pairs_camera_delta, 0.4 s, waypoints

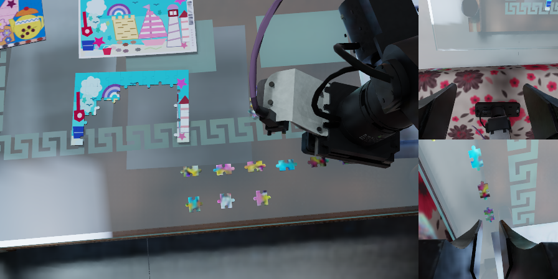R 168 11 693, -28 28 92, 10 -94 31, 22. L -362 44 431, 0 -19 98, 100 -7 -2, 87. Camera 704, -3 -32 -95

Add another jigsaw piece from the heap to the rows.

R: position x=-46 y=-39 z=+5 rotation rx=+0.5 ry=+15.5 rz=+42.9 grip=+1 | L: position x=+0 y=+0 z=+0 grip=+1
